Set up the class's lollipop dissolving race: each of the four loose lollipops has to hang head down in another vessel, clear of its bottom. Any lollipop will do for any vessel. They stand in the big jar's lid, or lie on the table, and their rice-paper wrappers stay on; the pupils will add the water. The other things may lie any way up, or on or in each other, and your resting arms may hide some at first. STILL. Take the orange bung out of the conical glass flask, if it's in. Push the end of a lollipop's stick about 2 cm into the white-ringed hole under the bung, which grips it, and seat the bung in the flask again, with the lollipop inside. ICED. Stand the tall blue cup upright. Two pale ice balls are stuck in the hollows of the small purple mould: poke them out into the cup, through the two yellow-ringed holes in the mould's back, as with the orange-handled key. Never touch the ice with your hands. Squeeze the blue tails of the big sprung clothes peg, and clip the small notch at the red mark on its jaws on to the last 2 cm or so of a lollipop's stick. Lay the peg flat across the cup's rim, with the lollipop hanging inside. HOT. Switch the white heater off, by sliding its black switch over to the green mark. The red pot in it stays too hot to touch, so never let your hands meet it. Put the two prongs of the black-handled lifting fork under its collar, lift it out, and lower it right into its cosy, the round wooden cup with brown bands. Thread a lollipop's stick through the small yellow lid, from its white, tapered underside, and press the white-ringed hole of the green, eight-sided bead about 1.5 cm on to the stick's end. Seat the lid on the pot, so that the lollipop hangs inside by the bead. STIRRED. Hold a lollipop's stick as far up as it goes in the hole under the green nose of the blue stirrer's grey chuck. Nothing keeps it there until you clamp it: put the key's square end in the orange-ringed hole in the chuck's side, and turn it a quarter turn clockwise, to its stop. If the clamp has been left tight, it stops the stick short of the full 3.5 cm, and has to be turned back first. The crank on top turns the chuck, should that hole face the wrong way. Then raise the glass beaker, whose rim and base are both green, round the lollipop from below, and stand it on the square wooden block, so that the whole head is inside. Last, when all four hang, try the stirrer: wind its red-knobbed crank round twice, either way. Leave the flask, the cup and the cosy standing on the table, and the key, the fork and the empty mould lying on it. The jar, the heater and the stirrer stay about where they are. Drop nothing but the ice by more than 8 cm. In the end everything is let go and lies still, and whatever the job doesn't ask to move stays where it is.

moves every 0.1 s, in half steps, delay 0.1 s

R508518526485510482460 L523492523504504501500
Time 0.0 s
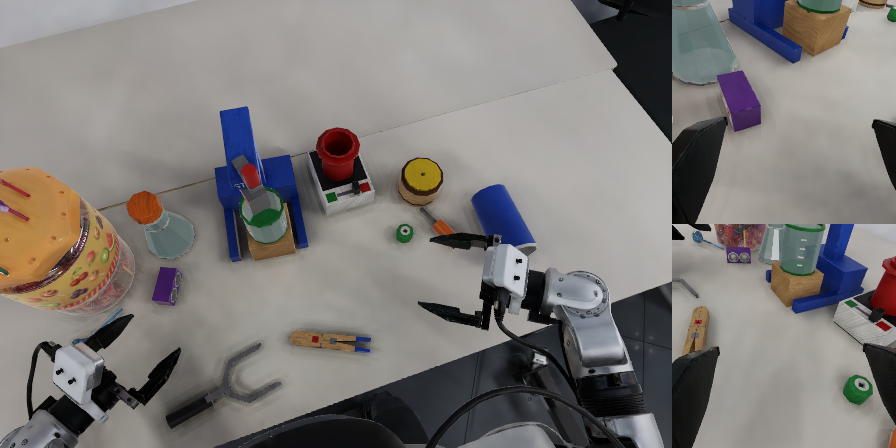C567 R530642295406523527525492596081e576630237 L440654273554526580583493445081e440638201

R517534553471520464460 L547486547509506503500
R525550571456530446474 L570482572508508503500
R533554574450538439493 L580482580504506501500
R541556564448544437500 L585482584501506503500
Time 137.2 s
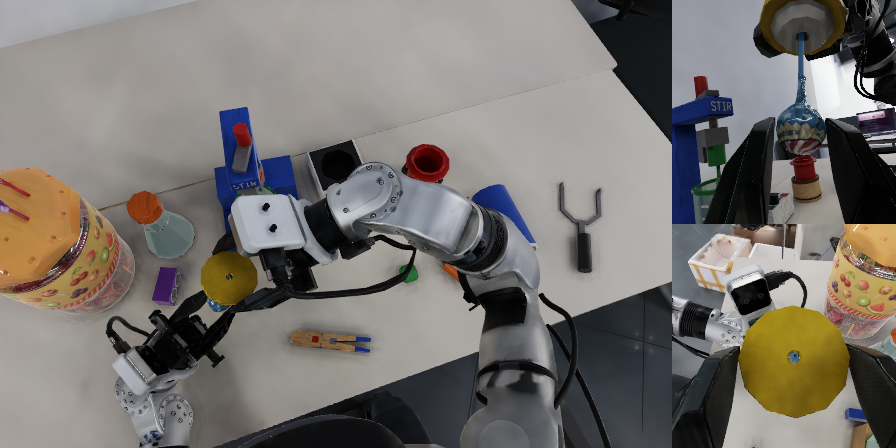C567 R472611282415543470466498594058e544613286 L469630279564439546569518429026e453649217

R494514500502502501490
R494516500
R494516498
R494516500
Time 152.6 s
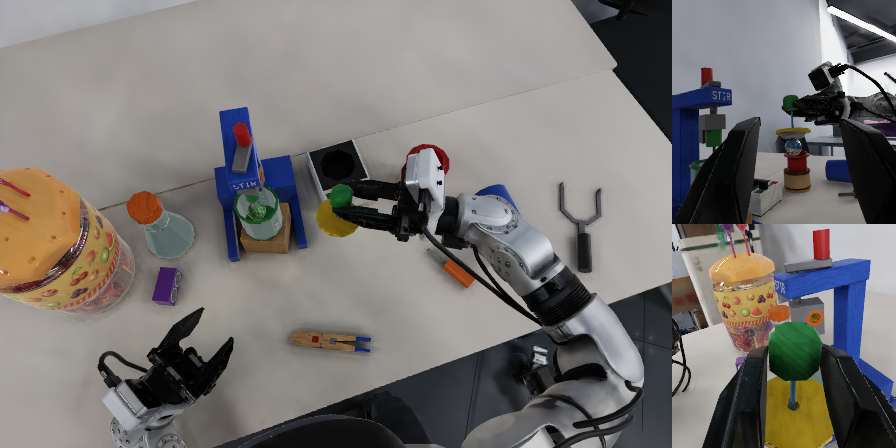C567 R505621315403498525525513596025e572624263 L467631271559440554572508431043e454648206

R604490601511562493490
R607492598512562490490
R606492594514560490490
R605494587514558490490e501504496
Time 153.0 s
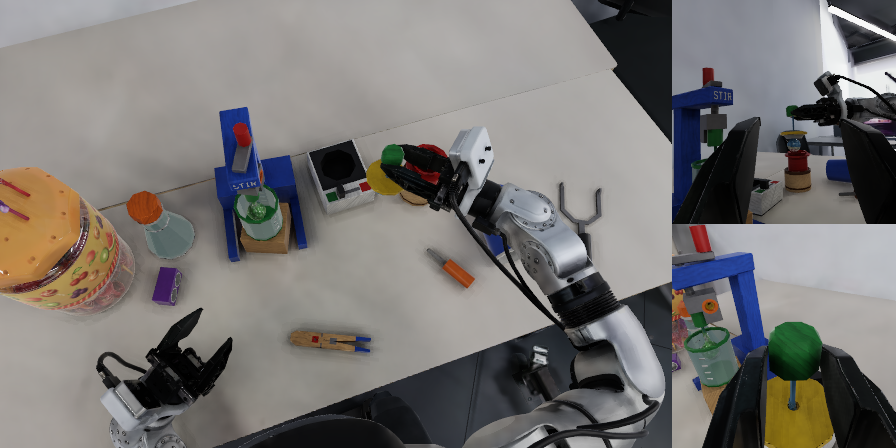C567 R520623328415502553553509584025e574622261 L467631271559440554572508431043e454648206

R589492573513550494490
R574494559510542495490
R547492534508526496490
R527484518507514498490
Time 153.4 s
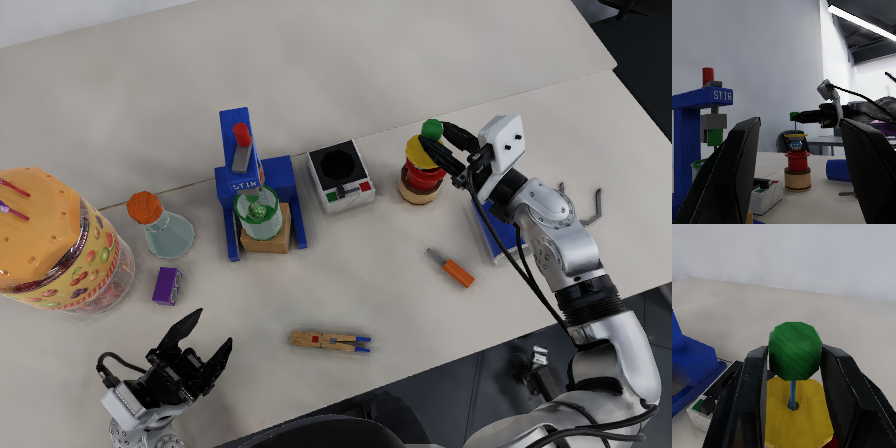C567 R533625339432504573573504568025e574623260 L467631271559440554572508431043e454648206

R512478509508506501490
R511482506506504500490
R509482505506504500490
R509482505506504500490
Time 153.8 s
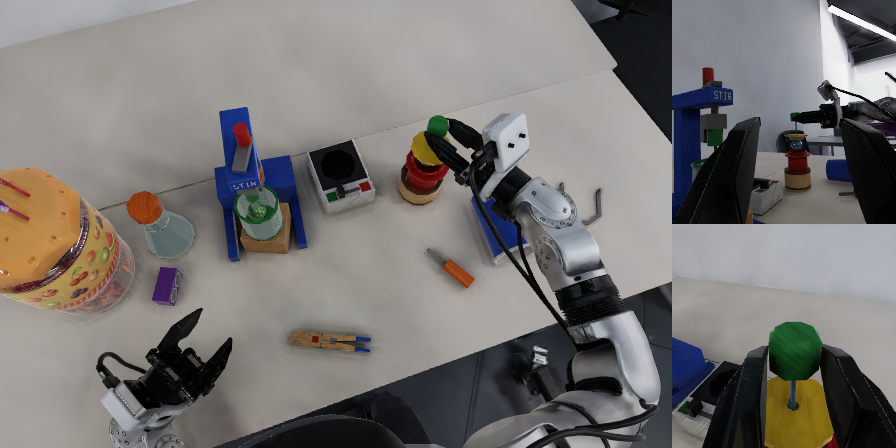C567 R534625340434504575575503566025e574623260 L467631271559440554572508431043e454648206

R507484505506502500490
R503488503
R503494503
hold
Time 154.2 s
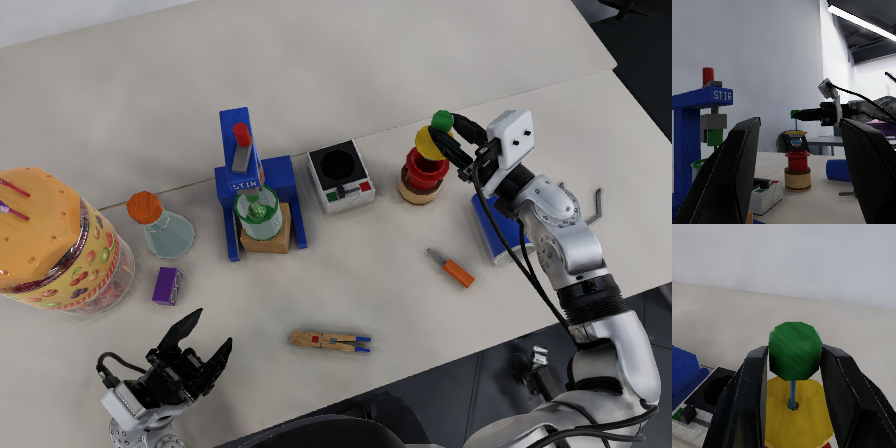C567 R535623341435502576576502565025e574623260 L467631271559440554572508431043e454648206

hold
hold
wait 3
R500516500498500499490 L472480513497486501500
R500532500497500497490 L441462528495470502500
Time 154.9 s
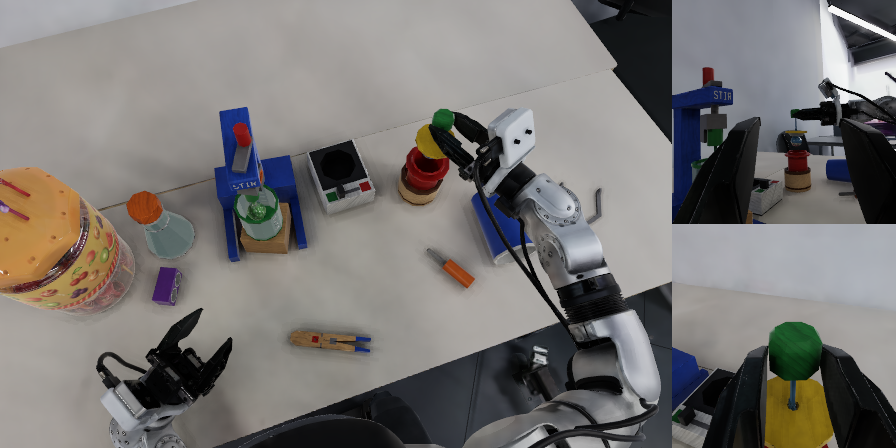C567 R535623341435502576576502565025e574623261 L466631271558440555572507431043e453647205

R498550499 L411444540489454502500
R496562499 L398440546485448501500
R498562499 L391438548481444500500
R498560499 L387436546481442500500
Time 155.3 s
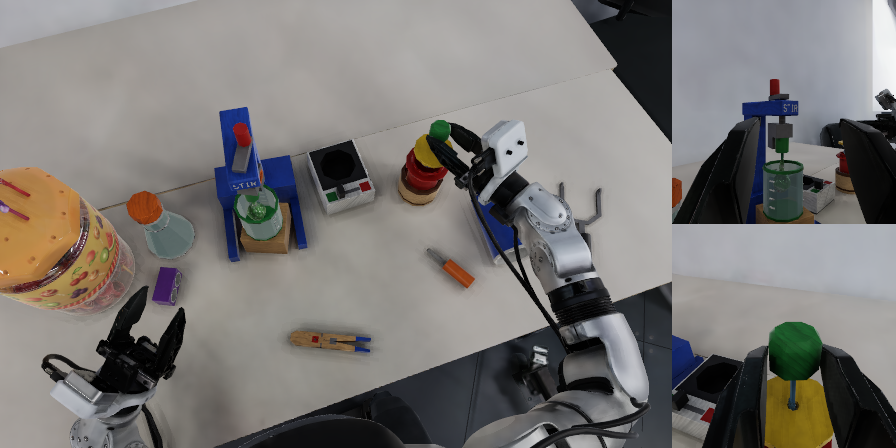C567 R535630341435503576576501565025e572626260 L452622278542446573587503451043e447644203

R496556499 L386434544481438500500
R496554499 L384432543480438501500
R496544499 L388434538481438500500
R497536497498500499490 L392436533481440500500
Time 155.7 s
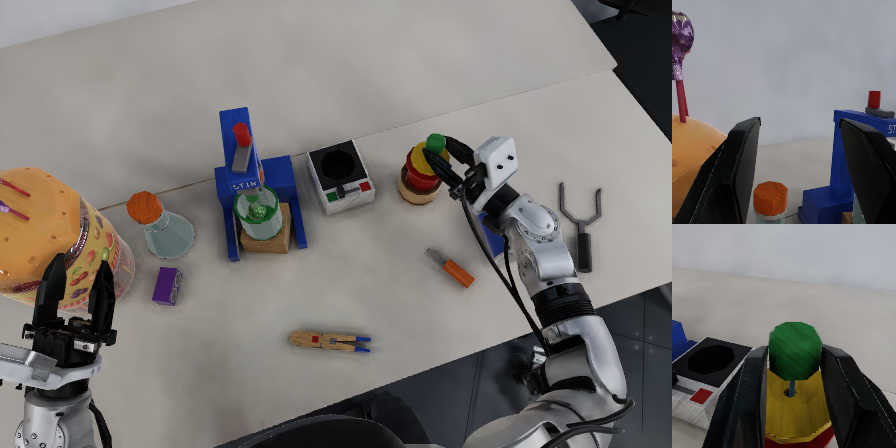C567 R536638341435503576576501565025e569630261 L434612286514458590599499484043e439638203

R495522496 L408446524484448498500
R493516495 L424454517487456500500
R493510495497498501518 L450472508494472500500
R493510495497498501518 L472482501500486500500
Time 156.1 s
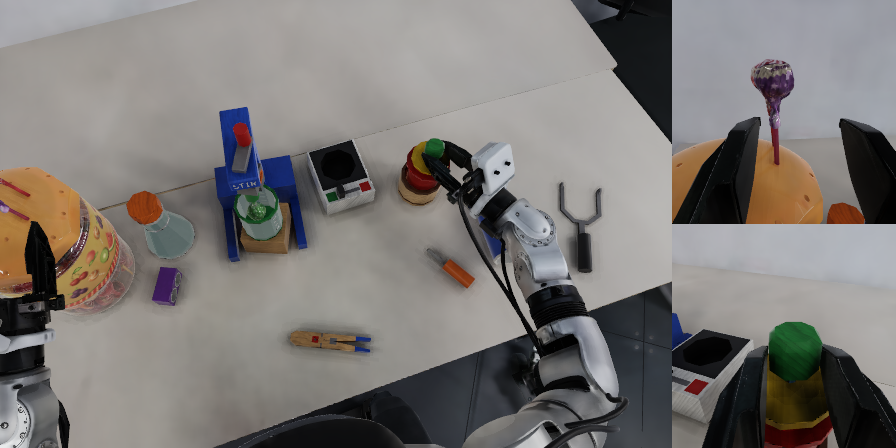C567 R536641341436503576576500564027e568631261 L421605291488468594599499512043e433632207

R492510497497498501513 L487488495502494501500
R492510497 L489486496504496501500
R494508498 L491486497504496501500
R497506497 L491486495504496501500
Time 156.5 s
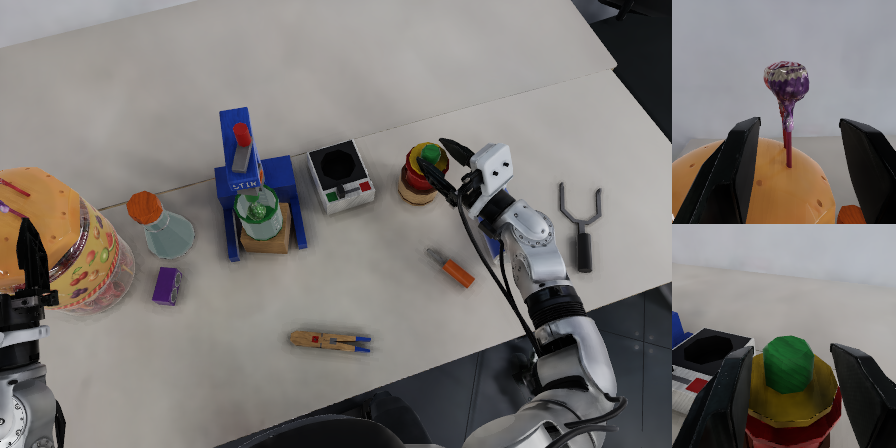C567 R535641341435503576576500565042e568632261 L420604292486470594599499515043e432631207

L491488495
R514488479 L494492498
R529472462
R512454443500498500519
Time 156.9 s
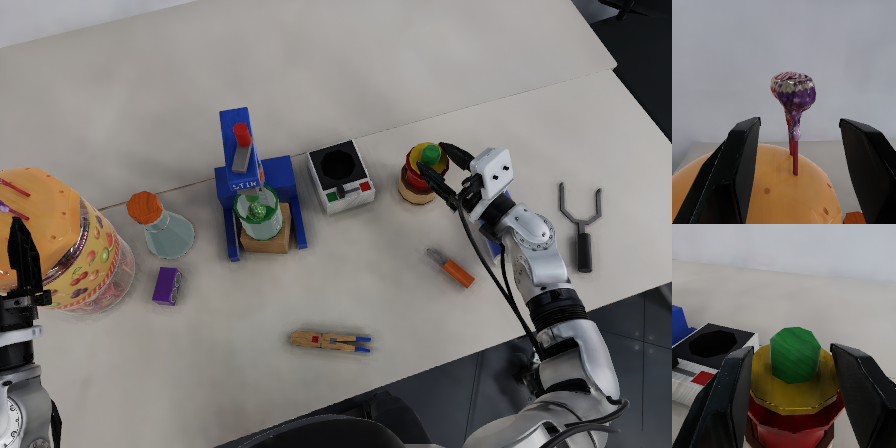C567 R537642338435505575576501565042e569631259 L419603291484468593599499516043e432631207

R486440440504496501519
R433452439502490501511
R399466444501490503500
R376480449499488502500
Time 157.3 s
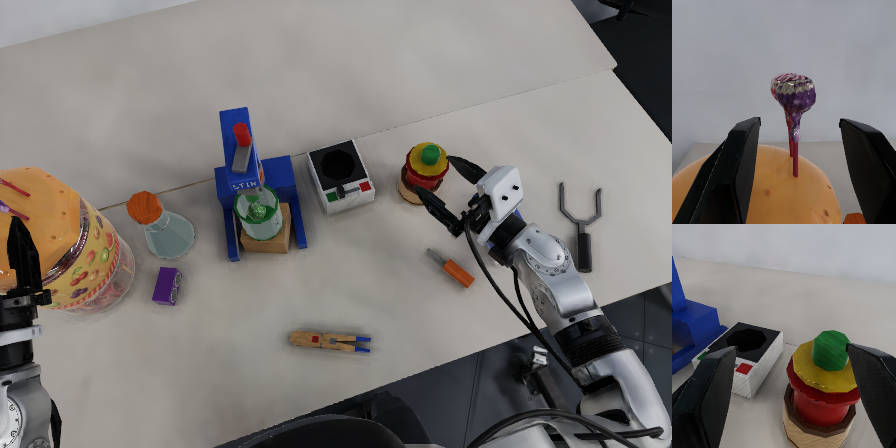C567 R532636328432505574574500568061e576627251 L419603291484468593599499516043e432631208

R372498447496490499500
R372506447495490496500
R373508445496492494500
R376510444496492494500
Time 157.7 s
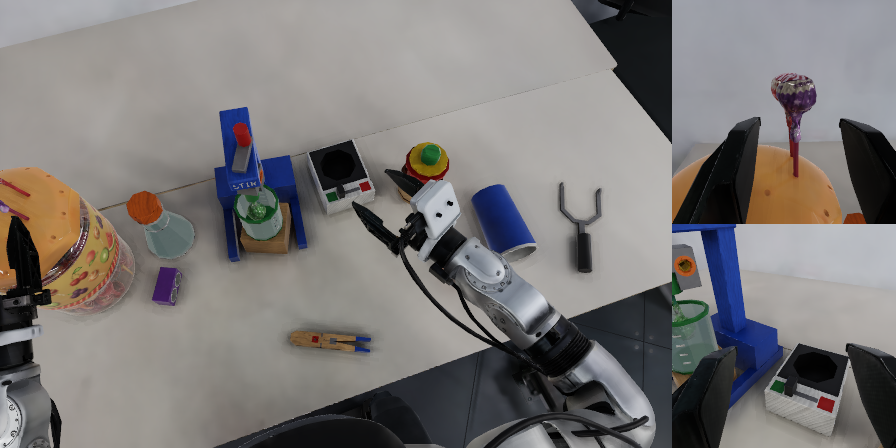C567 R510633320428505569569502572061e573630254 L419603291484468593599499516043e432631208

R376512442494492494500
R376512444495492492500
R374512444493492491500
R373514452493492489500e395538538
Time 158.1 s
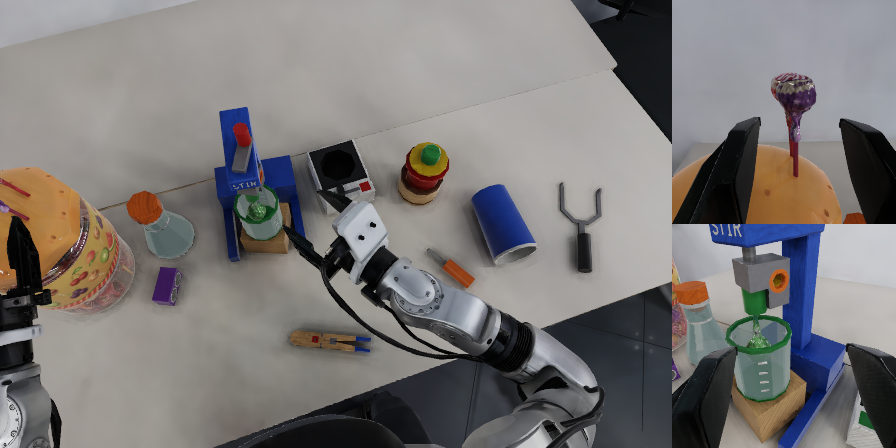C567 R487632312425507566566502575061e562636261 L419603291484468593599499516043e432631208

R373516458492492487500e382530532
R375522482493496483500
R375528497492496480500
R381536517490498480500
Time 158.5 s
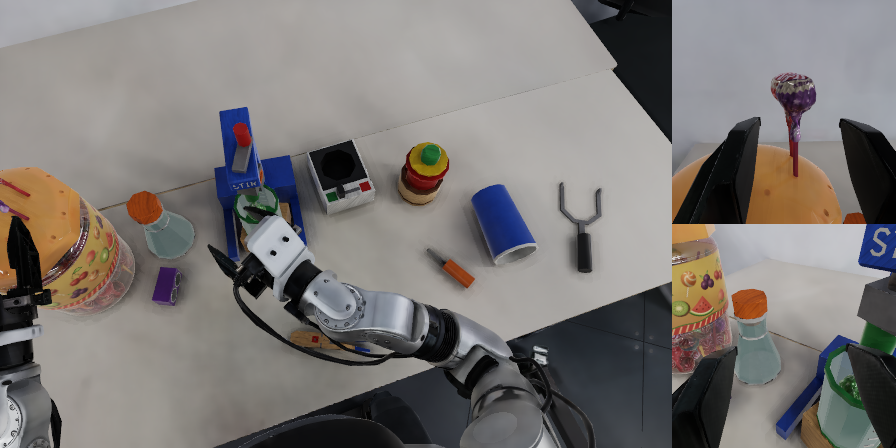C567 R464632306422512561562502578061e541640268 L419603291484468593599499516043e432631208

R388540527490498481500
R412540532491498484500
R428534529493498489500
R460520517496498494500
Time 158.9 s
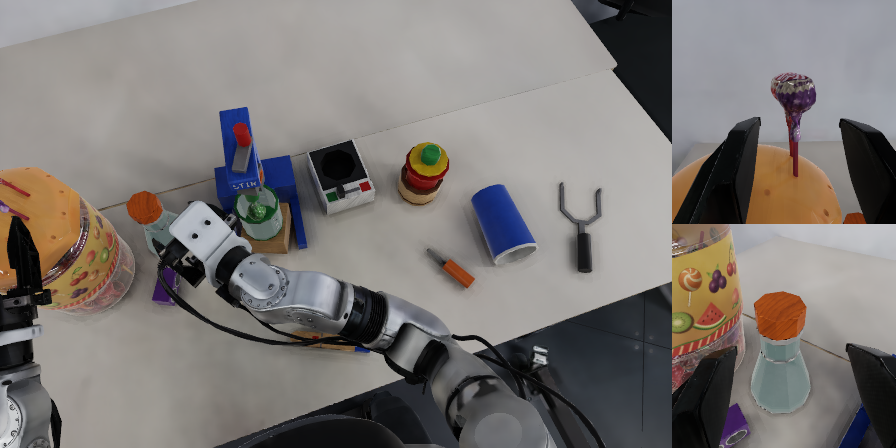C567 R446637311423523559561501579061e524635272 L419603291484468593599499516043e432631208

R479508505
R492496497
R493490495
R493490495
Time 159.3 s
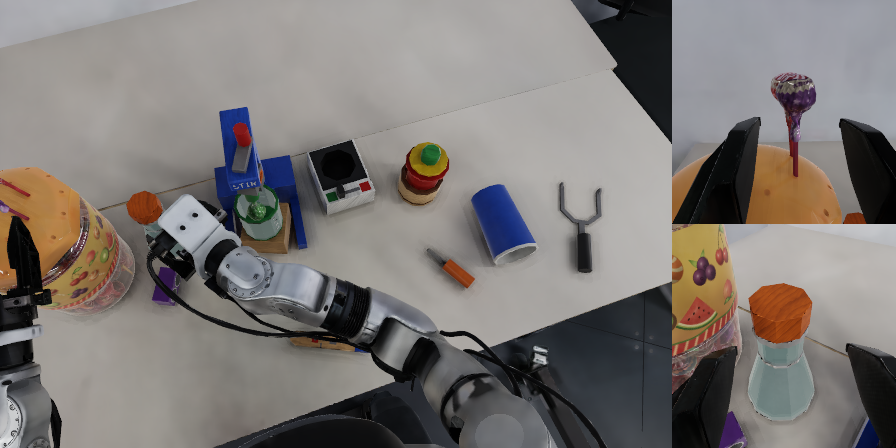C567 R443641313424527559562502579061e521633272 L419603291484468593599499516043e432631208

R493490495
R493490495
R495494496
R497496497
R497498497
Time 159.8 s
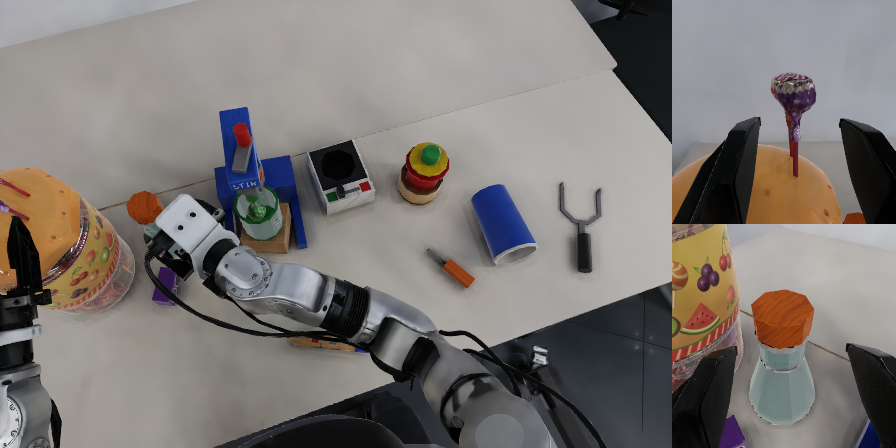C567 R443640313423526559561501579061e520633272 L419603291484468593599499516043e432631208

hold
hold
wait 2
R486504510 L497492520
R472510520 L491486542501500498500
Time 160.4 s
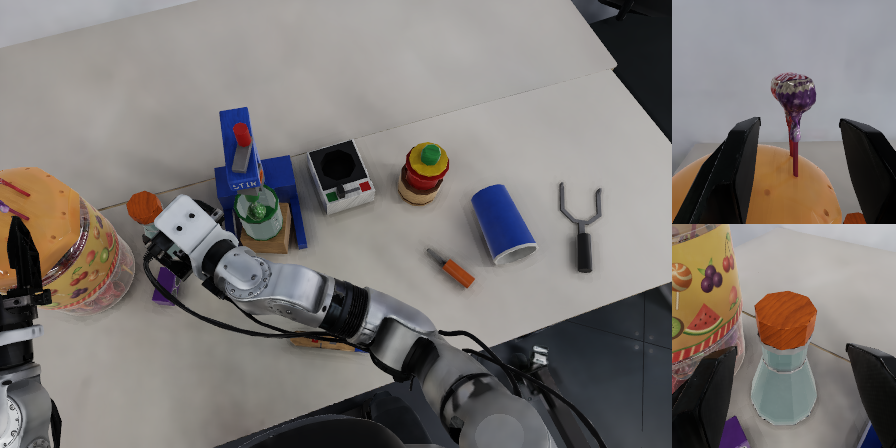C567 R442639312423525558561501579061e519633272 L419602292484468593599499516043e432631209

R464516529 L489488549
R466522535499504496500 L487500542498498495500
R474520531 L491506524
R482520527 L496506511
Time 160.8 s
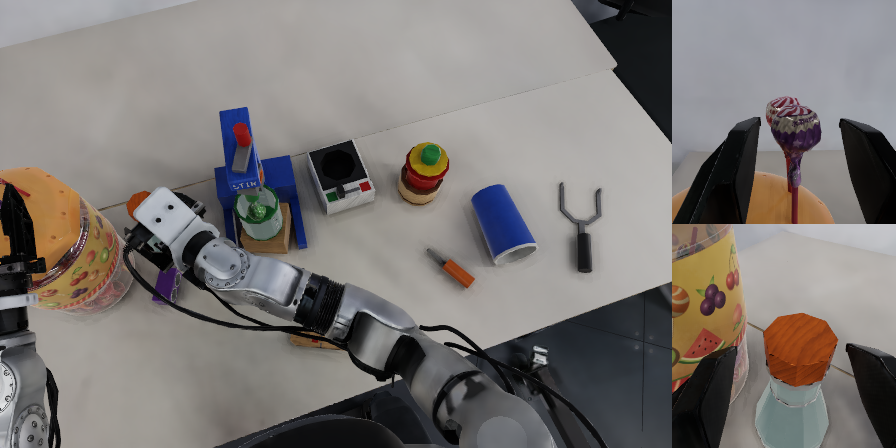C567 R435640316422525558560501580061e513628272 L418599299484467593599497516043e430629216

R493516519 L499506504
R500510511
R504506506500500500467 L502500501500500500472
R503502503500500500467 L502498501500500500472
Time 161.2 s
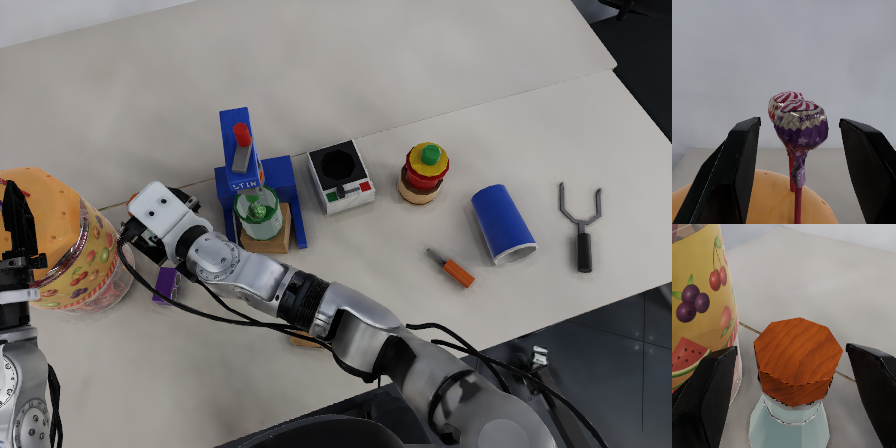C567 R433642318423526559561500579055e509625271 L417600300483468593599497517037e431629217

R503502503500500500479 L502498501500502500483
R505504504501502498486 L502498501500502500490
R503504503498500499486 L501498498500500500490
R501504503500500500486 L501498498500500500490
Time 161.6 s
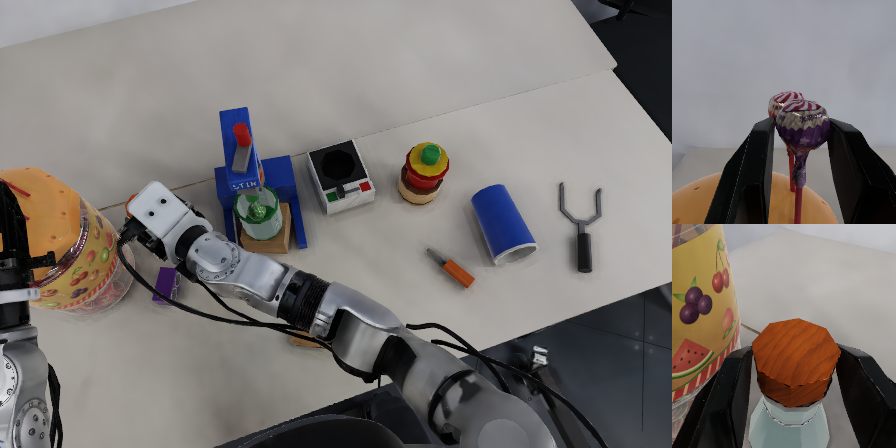C567 R433642318423526558561501580042e509625271 L417600300483468593599497517026e430629217

R500478500 L501470498
R500450500 L501442498
R502422484490486503490 L506426496502504511490
R506408470481474510490 L511430493501506522490
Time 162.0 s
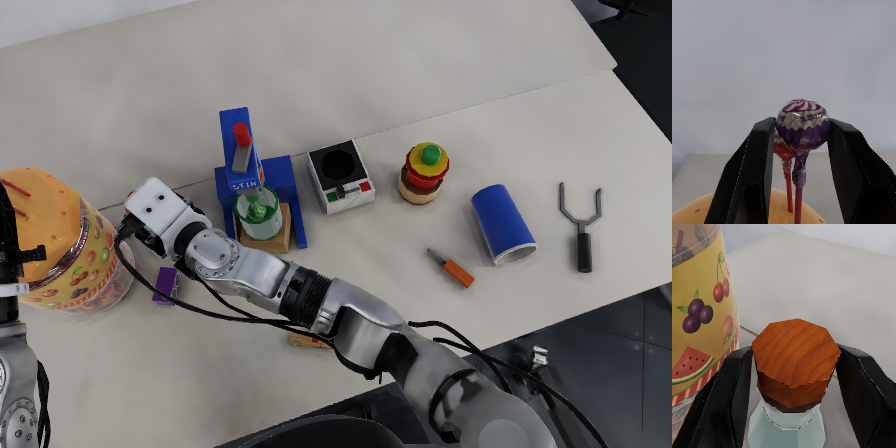C567 R433638318423526558560500580042e511624273 L418594300484467593599499516026e429626217

R519412441471456515490 L530460487503514550490
R524416411463444519490 L547484481505522574490
R539420397461440520490 L565510473508526590490
R551428395460440517490 L579520471508526596490
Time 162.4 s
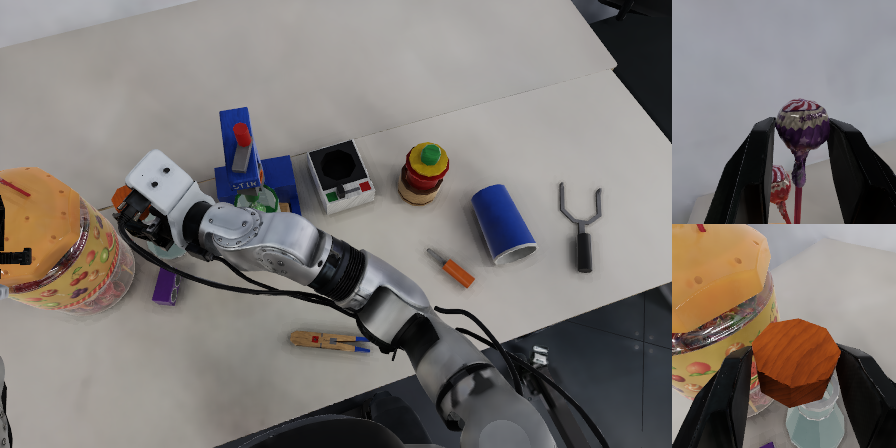C567 R437624310410528534540517590042e518623279 L423588297505464593596528506026e427622216

R571432409461442520490 L589534466510528597490
R586434422461444520490 L593540466510530597490
R600436441459446519490 L592548463510532597490
R605434446458446521490 L590554462508532594490
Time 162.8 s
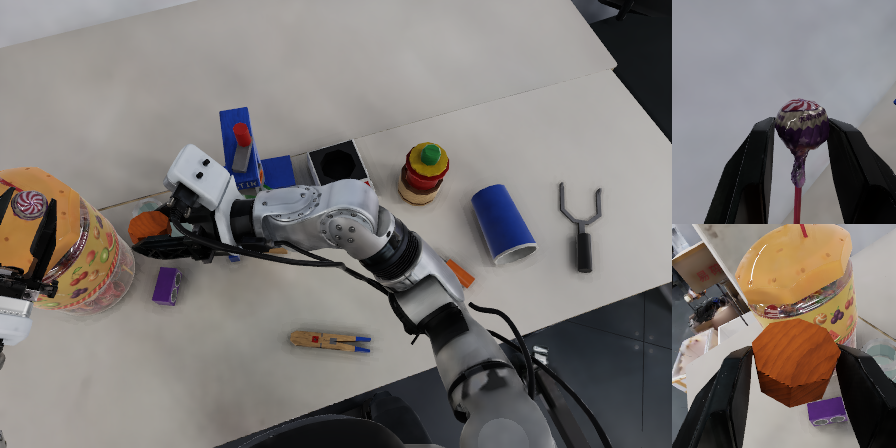C567 R449615297403523498508540591042e528622283 L436593292541472587565576494026e427622213

R599434451458450521490 L587560459508532594490
R590436452459452519490 L585560459508532594490
R569440455464458517490 L579562458507532592490
R553446460471466515490 L574564459508534590490
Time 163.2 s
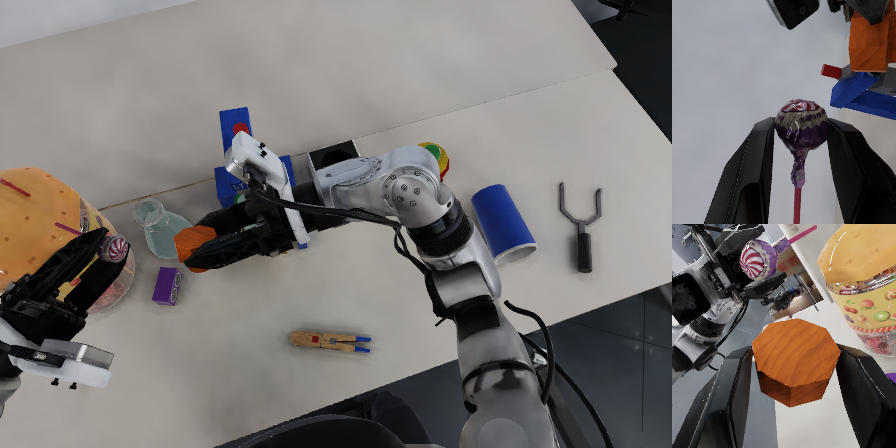C567 R465606289406510467479559578042e537619285 L450601285567499575512599492026e426620213

R529460472481478512490 L571568456508536590490
R517474489488490509490 L568570454508536590490
R509484499494498504490e514490503 L563572450508536588490
R506484502e516490502 L558572451511538587490
